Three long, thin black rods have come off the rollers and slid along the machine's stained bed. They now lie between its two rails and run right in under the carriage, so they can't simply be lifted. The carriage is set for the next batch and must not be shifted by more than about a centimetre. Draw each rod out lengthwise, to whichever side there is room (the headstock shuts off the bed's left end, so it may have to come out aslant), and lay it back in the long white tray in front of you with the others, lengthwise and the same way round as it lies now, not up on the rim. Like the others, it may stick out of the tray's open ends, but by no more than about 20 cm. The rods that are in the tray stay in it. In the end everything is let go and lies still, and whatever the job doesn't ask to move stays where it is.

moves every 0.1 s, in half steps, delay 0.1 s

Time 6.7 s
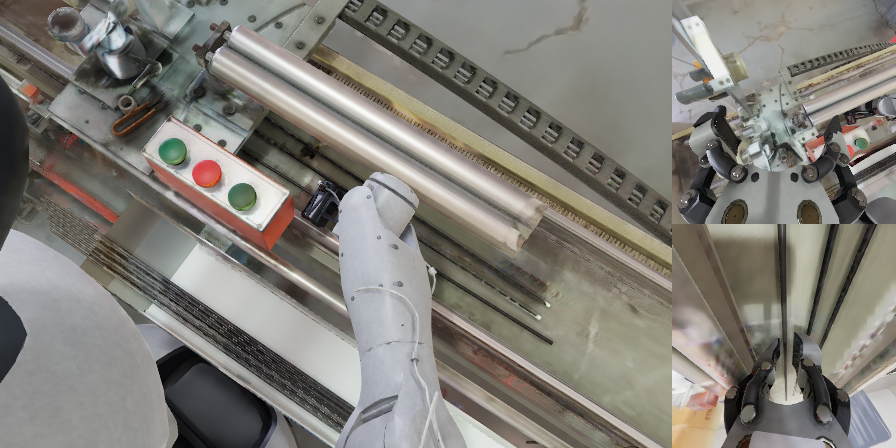C574 R518764321511598516554481582015e513673238 L443663393569559542554498416121e352673324

R499506496501500499487
R500504494500500500491
R502504496
R502504496
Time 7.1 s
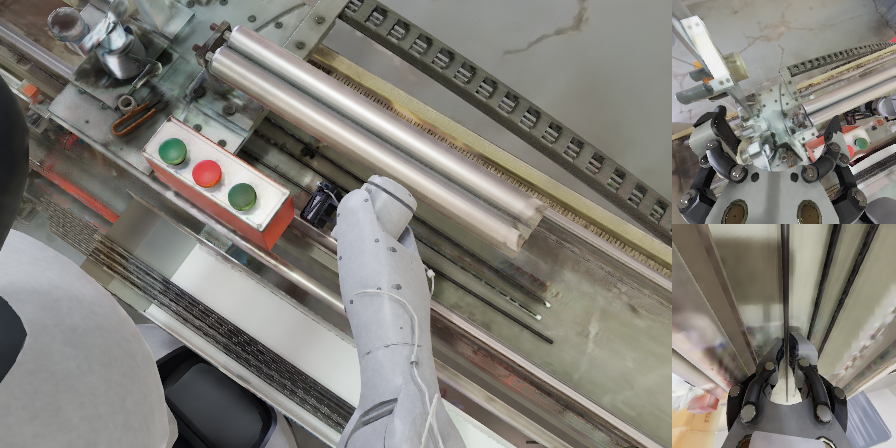C574 R518764321511598517554480582005e513673236 L443663393569559542554498416121e352673324

R502502496
R502502496
R502504496
R500502497
hold
R500502497
R500502497
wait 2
R520494486504500496496
R540486475509502495496
R557484462506502494496
R562484460
R565484461503500497496
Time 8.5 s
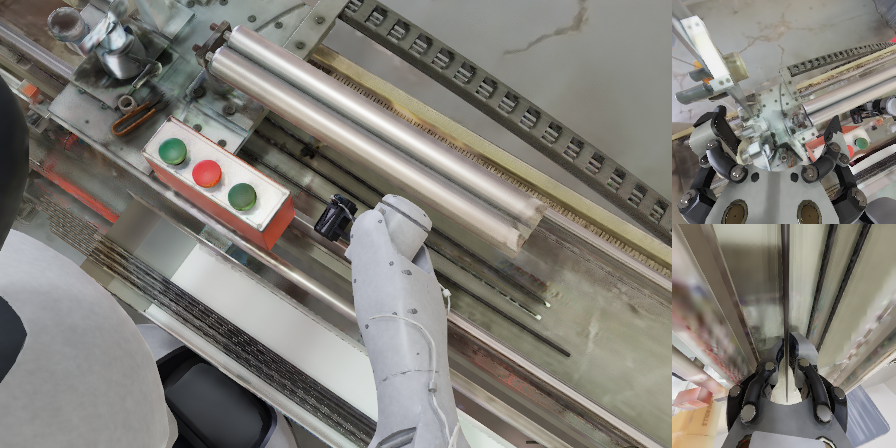C574 R525763315513597520554476581005e518673229 L443663393569559542554498416121e352673324

R547486474
R549488473
R554488470504500499496
R570488461
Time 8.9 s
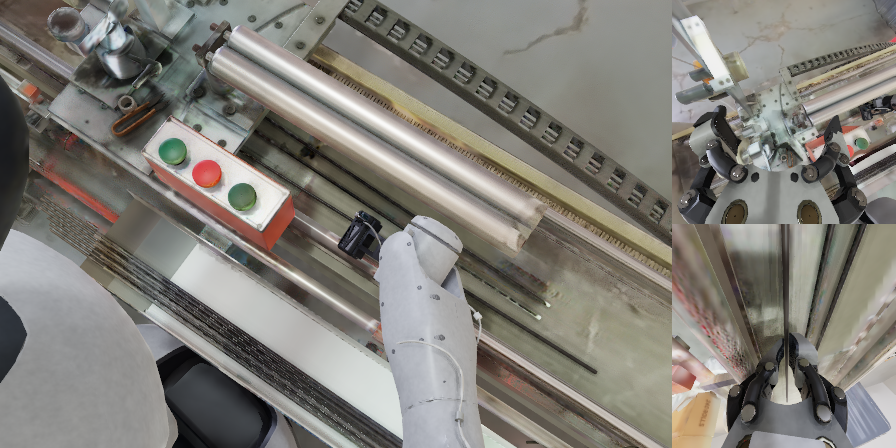C574 R534762309514597522553474581005e523671222 L443663393569559542554498416121e352673324

R552490473e527476477
R549490476503500497496e526474478
R554490470
R570490458502500496496
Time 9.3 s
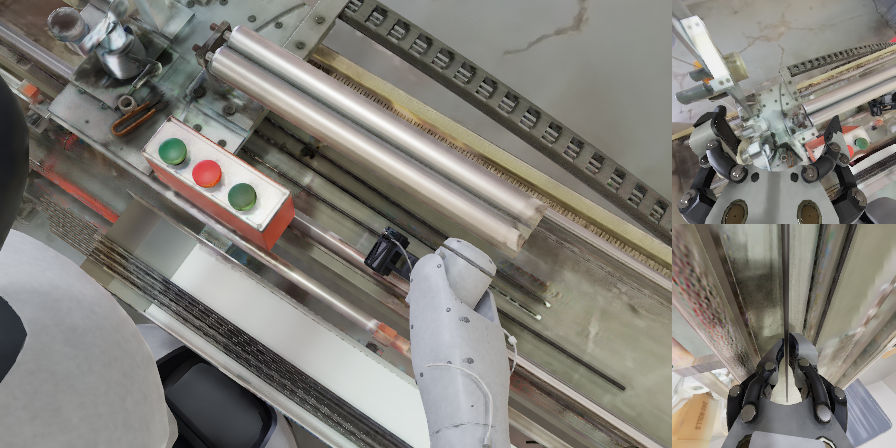C574 R544761302514596523553473580005e528667216 L443663393569559542554498416121e352673324

R550490471
R547492471503502497496
R553492469
R567490458
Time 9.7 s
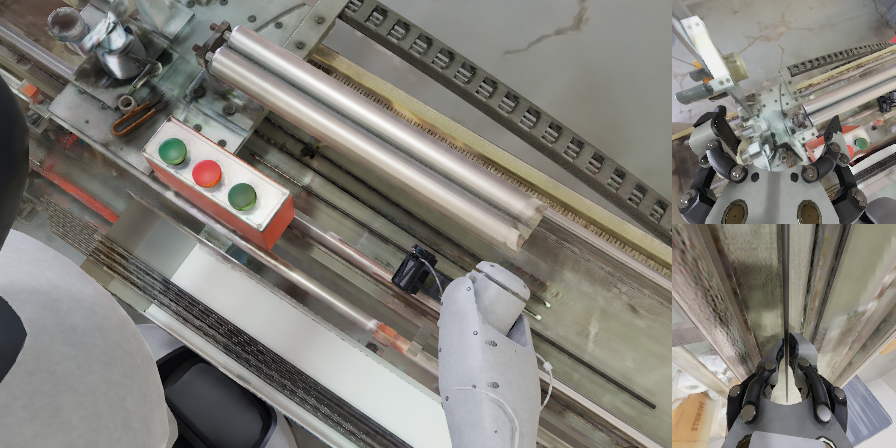C574 R554760296515596525553471580005e531663211 L443663393569559542554498416121e352673324

R550490471
R549490473503500497496
R553490469
R566490459
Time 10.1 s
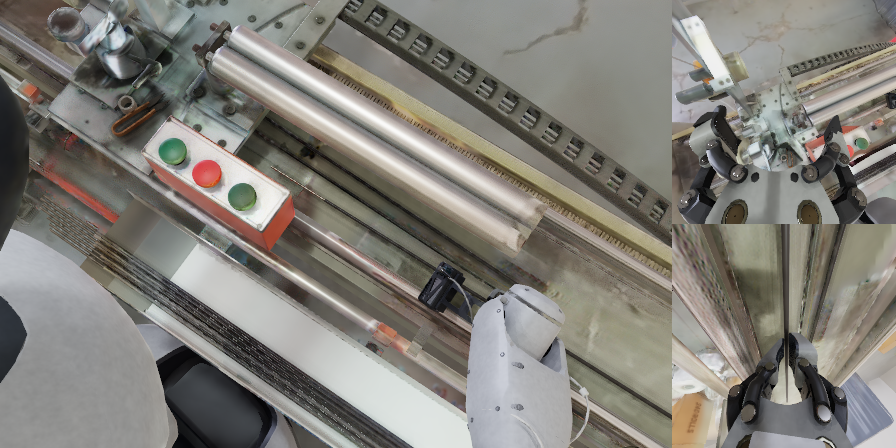C574 R564759289516595526553470579005e533660207 L443663393569559542554498416121e352673324

R552492470502502496496
R539492477
R534492481e511480495
R536492482e511480497
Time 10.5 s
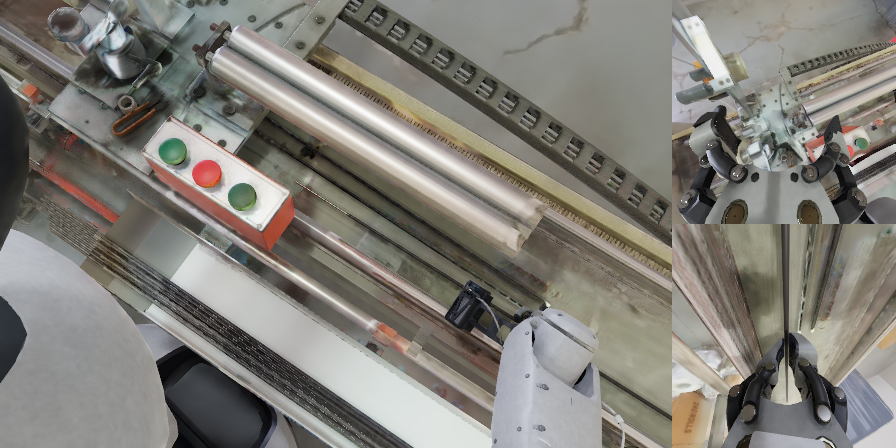C574 R573758282517595527553468579005e534658204 L443663393569559542554498416121e352673324

R531490487
R524492491
R520494492
R517494495503500497496
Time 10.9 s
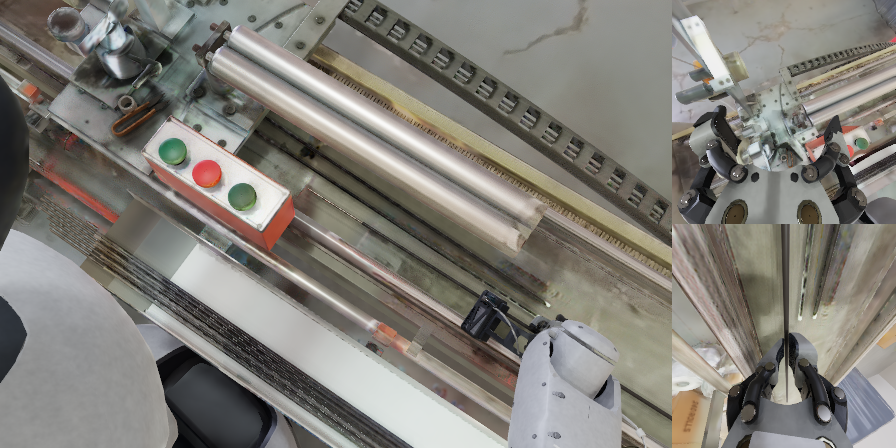C574 R578758279517595526553468579005e536655203 L443663393569559542554498416121e352673324

R514494498
R513496496
R513496496
R514494495
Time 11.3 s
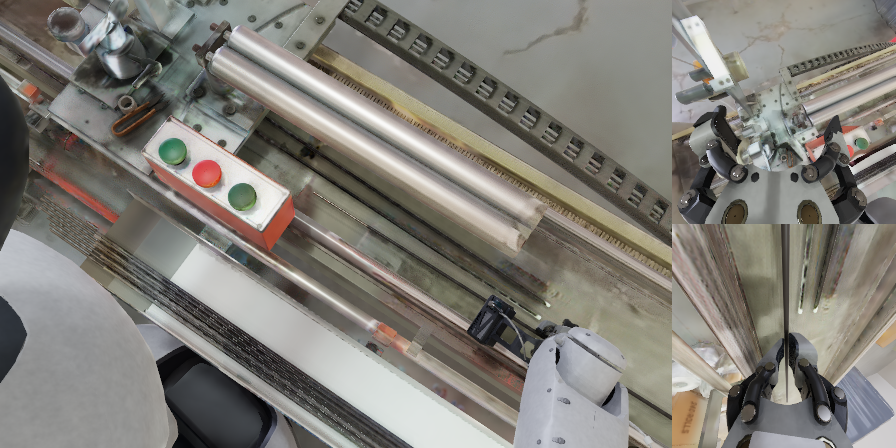C574 R580758278518595527552467579005e536655202 L443663393569559542554498416121e352673324

R510494499
R506494503
R503494506
R503496506
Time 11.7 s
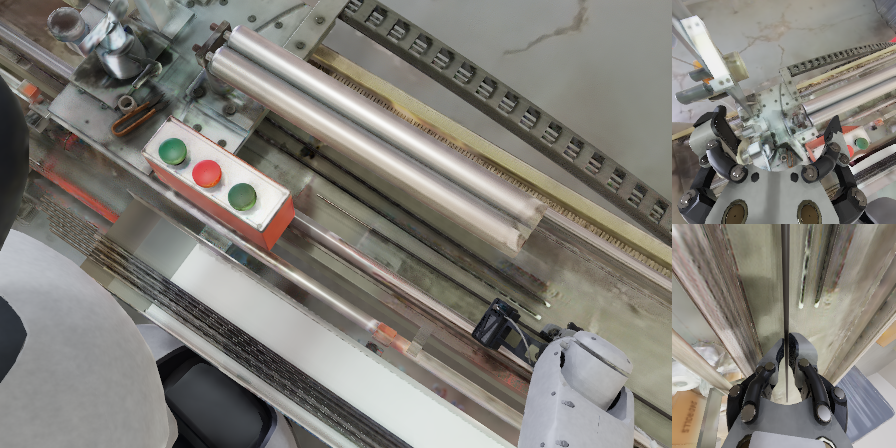C574 R582757277518595527553467579005e536654202 L443663393569559542554498416121e352673324

R503496506
R503496506
R500496506
R500498503
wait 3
R508466473498498504496
R515434447497496508496
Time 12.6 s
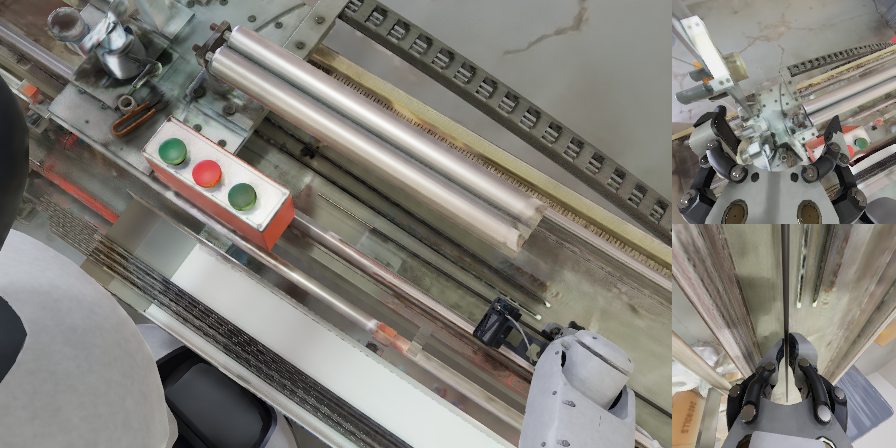C574 R581756277517595528552468579005e536653201 L443663393569559542554498416121e352673324

R519418421496496507496
R508418415496494504496
R481426419494492506496
R464430421494492506496
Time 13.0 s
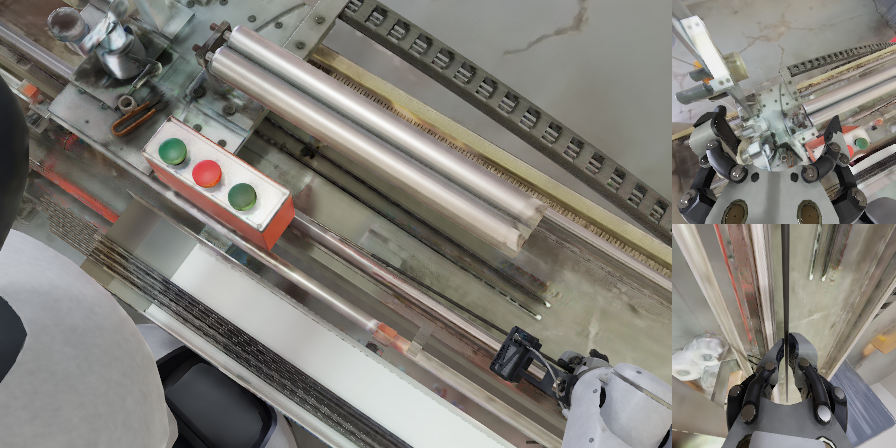C574 R582742263511596525550473582005e537644188 L443663393569559542554498416121e352673324

R451444439494492506496
R449454455494496503496
R448462466494498503496
R443468475494498503496
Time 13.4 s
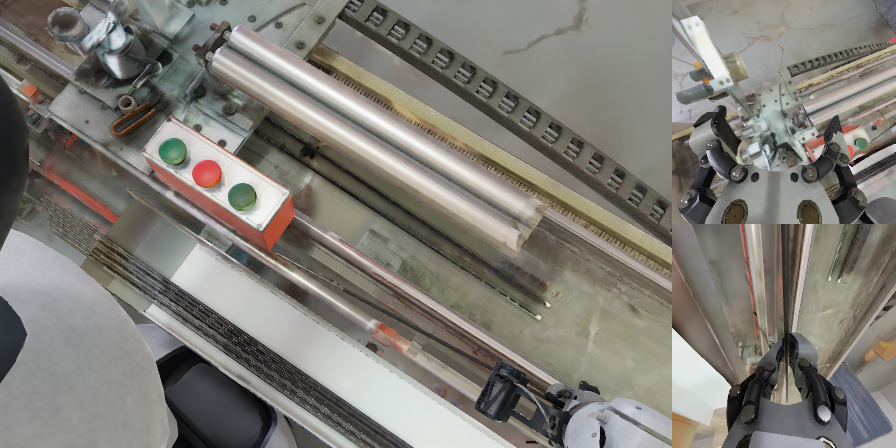C574 R572731252507597521547478586005e535636175 L443663393569559542554498416121e352673324

R435472481494500500496
R431474486494500500496
R430480490493502501496
R428484494494502500496
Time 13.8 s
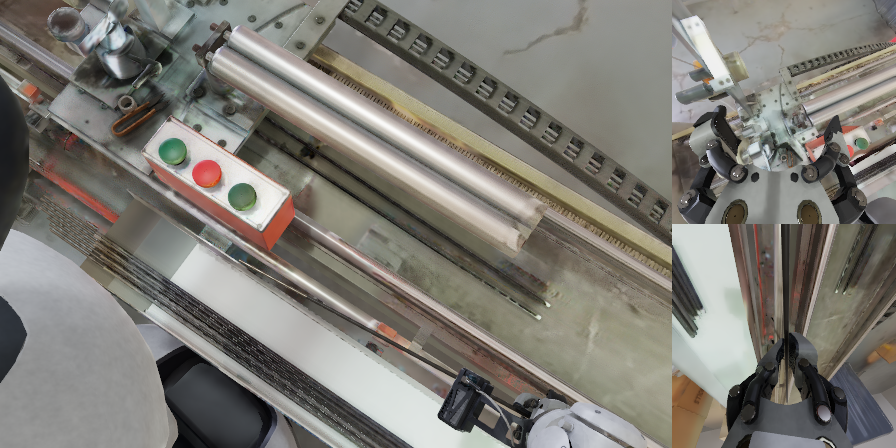C574 R559726249506598517547482586005e532632169 L443663393569559542554498416121e352673324

R428486500494502500496
R426492498493502501496
R425496500493502501496
R424498501493502501496
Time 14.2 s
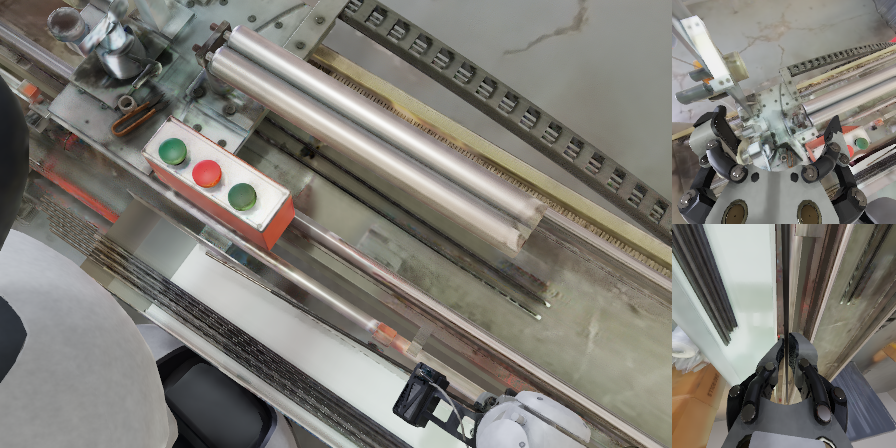C574 R545723249507599513550485585005e531631168 L443663393569559542554498416121e352673324

R422504505496502501496
R421510507496502501496
R421512504494502503496
R422518508496502504496
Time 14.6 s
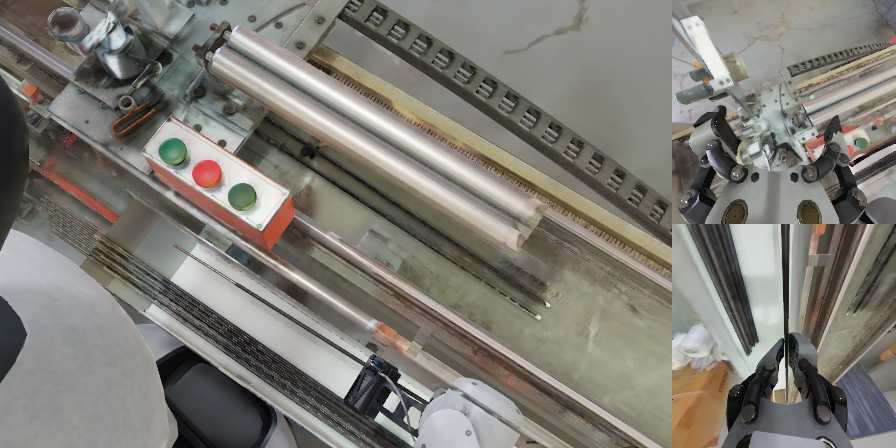C574 R531724250508599509553488584005e533634171 L443663393569559542554498416121e352673324

R423522512496502504496
R423524510494500506496
R425530514497500506496
R429534515
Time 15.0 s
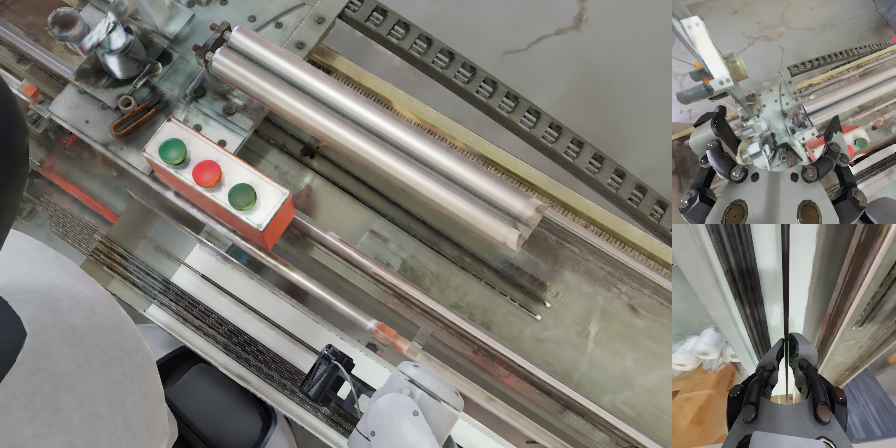C574 R518728252507600506555491583005e535639177 L443663393569559542554498416121e352673324

R433534514497500506496e509532547
R455522507e508518534
R471518511
R477522514
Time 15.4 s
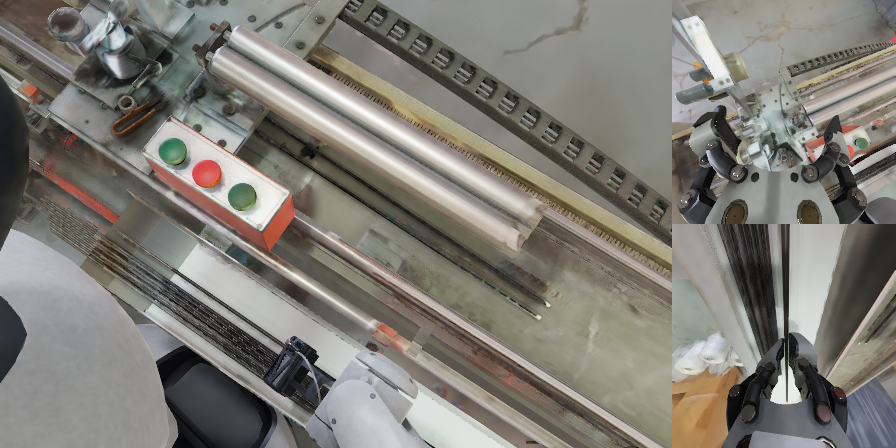C574 R507733255504600505556493583005e536645184 L443663393569559542554498416121e352673324

R473524512
R477520508
R483514505
R487512504
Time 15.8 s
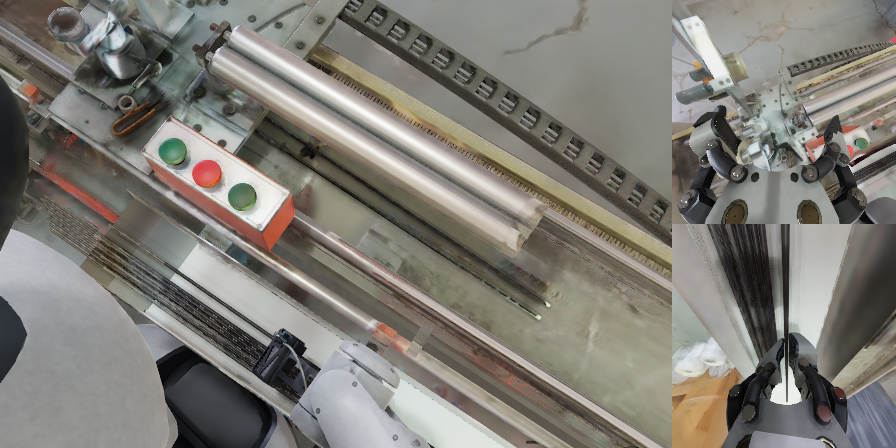C574 R503737257504600506556493583005e536649189 L443663393569559542554498416121e352673324

R489512503
R489510503
R493508501e504498516
R494508500e505496514
